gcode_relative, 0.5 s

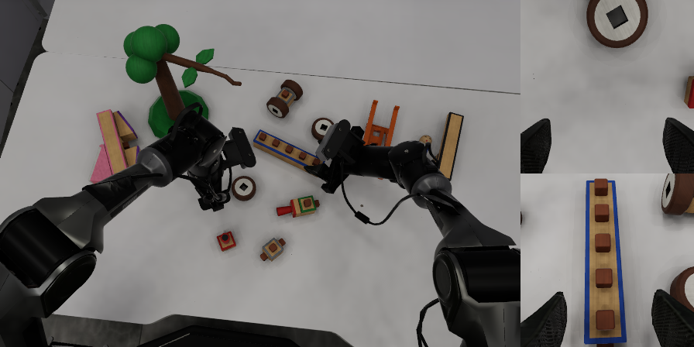R 457 -89 62, 26 65 -71, 94 -35 3, 55. L 355 118 90, -1 5 -100, -86 -51 -2, 75. Camera 108 -23 870, 34 5 -94, 15 -99 0

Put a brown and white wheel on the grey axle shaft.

T1 G91 G1 X1.5 Y-0.6 Z0.0 A-0.2 B-0.2 C-0.3 S55.4
T2 G91 G1 X9.6 Y-40.7 Z-40.5 A0.2 B1.3 C-9.7 S75.8
